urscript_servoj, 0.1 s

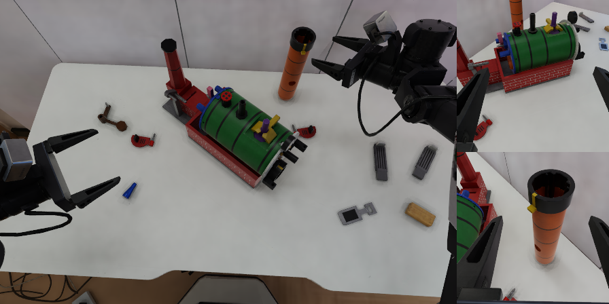R joints 3 142 -105 -12 46 -15, 593 -185 238, 61 75 -27, 77 -64 -3, 80. L joints 10 96 -24 -55 -65 16, 320 230 275, 55 -82 -14, -83 -56 0, 97. Camera 146 11 729, 39 1 -92, 4 -100 0
servoj([0.0462, 2.4752, -1.8324, -0.2134, 0.8051, -0.2594]) # right
rq_move(46) # right
servoj([0.1683, 1.6778, -0.4105, -0.9571, -1.1287, 0.2714]) # left
rq_move(2) # left

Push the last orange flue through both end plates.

servoj([0.0587, 2.5123, -1.9000, -0.1952, 0.7903, -0.2616]) # right
rq_move(45) # right
rq_move(0) # left
